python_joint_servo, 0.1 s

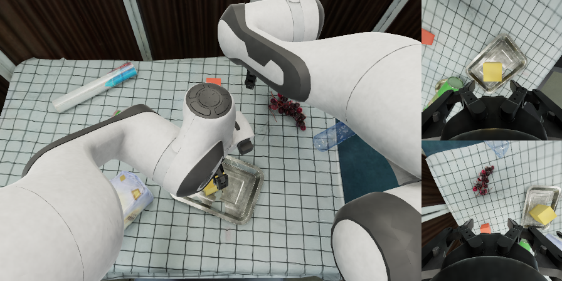R joints -2 31 15 -88 -9 118 78, 683 -126 205, -1 0 -100, -95 31 1, 85. L joints -13 4 -18 -136 3 140 -14, 432 -7 156, 1 0 -100, -90 -44 -1, 85. Camera 208 -14 846, 39 1 -92, 1 -100 0
right.servo_j([-0.035, 0.541, 0.266, -1.539, -0.148, 2.053, 1.365])
right.gripper.move(0.085)
left.servo_j([-0.235, 0.062, -0.307, -2.375, 0.047, 2.440, -0.246])
left.gripper.move(0.085)

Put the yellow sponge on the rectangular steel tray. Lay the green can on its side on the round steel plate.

left.servo_j([-0.225, 0.079, -0.315, -2.359, 0.033, 2.432, -0.231])
